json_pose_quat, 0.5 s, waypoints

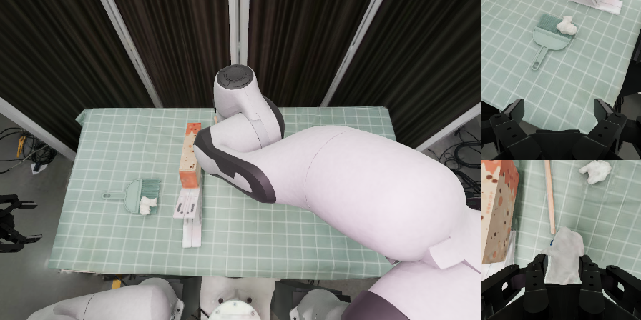R 441 31 185, 0 0 -100, 25 -97 0, 36. L 195 555 179, 23 -44 -87, -89 -46 0, 85. Camera 110 1 915, 38 2 -93, 6 -100 1
{"right": {"position": [0.441, 0.031, 0.185], "rotation": [0.001, -0.992, -0.127, -0.001], "gripper": 0.036}, "left": {"position": [0.195, 0.555, 0.179], "rotation": [0.134, 0.826, -0.502, 0.221], "gripper": 0.085}}

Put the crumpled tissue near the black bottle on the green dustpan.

{"right": {"position": [0.379, 0.215, 0.188], "rotation": [0.000, -0.989, -0.146, 0.001], "gripper": 0.000}, "left": {"position": [0.195, 0.554, 0.179]}}
